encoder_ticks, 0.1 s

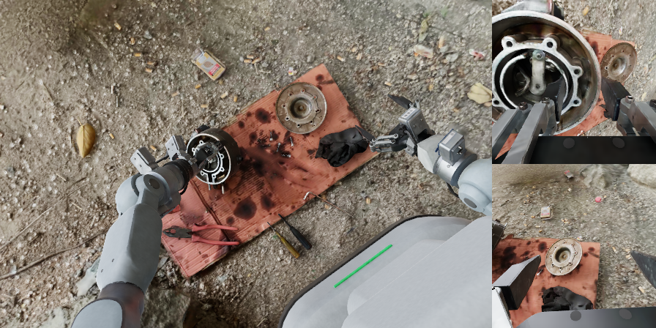R joints -114 74 29 123 11 -13 3, 308 -220 255, 82 10 -56, 12 -99 1, 101. L joints 6 -52 79 -60 -125 32 17, 461 102 113, 8 -68 -73, 5 -72 69, 40. Camera 281 149 1283, 9 -7 -99, -58 -81 0
752,2884,2374,3444,2178,1895,2078,101,2119,1461,2944,1367,625,2415,2236,40

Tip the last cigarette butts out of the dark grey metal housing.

752,2884,2374,3444,2178,1895,2078,101,2125,1468,2976,1394,594,2402,2327,0
